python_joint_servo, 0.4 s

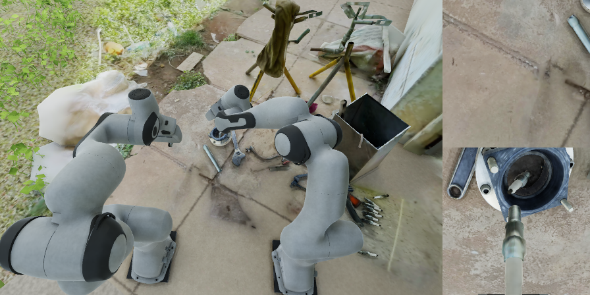R joints 10 38 22 -102 -9 166 -148, 647 77 199, 36 37 -86, -71 71 0, 10. L joints -1 -38 0 -158 -1 120 44, 333 299 324, 1 -1 -100, 2 -100 1, 78. Camera -196 8 1134, 55 3 -83, 8 -100 1
right.servo_j([0.174, 0.655, 0.375, -1.773, -0.154, 2.899, -2.581])
right.gripper.move(0.010)
left.servo_j([-0.009, -0.666, 0.000, -2.752, -0.016, 2.093, 0.767])
left.gripper.move(0.078)

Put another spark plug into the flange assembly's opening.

right.servo_j([0.177, 0.702, 0.361, -1.820, -0.164, 3.027, -2.586])
right.gripper.move(0.003)
